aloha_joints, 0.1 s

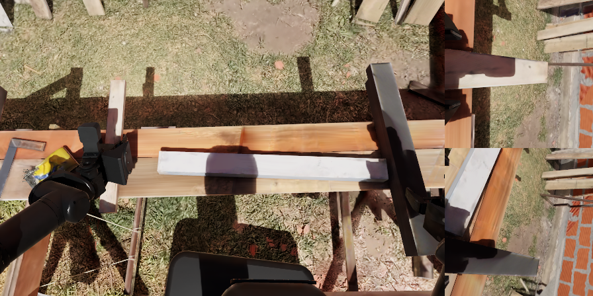R joints 11 -30 -42 -143 19 81 87, 358 -433 193, 75 30 -59, 37 -93 -1, 105. L joints 74 110 35 -105 106 -4 26, 541 390 24, 77 1 -63, 1 -100 0, 70. Camera 159 60 1014, 33 -1 -94, -2 -100 0
[1.284, 1.916, 0.606, -1.828, 1.849, -0.072, 0.448, 0.66, 0.198, -0.525, -0.727, -2.490, 0.335, 1.413, 1.521, 1.00]

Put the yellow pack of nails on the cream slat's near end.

[1.253, 1.885, 0.602, -1.857, 1.834, -0.041, 0.465, 0.67, 0.198, -0.525, -0.727, -2.490, 0.335, 1.413, 1.521, 1.00]
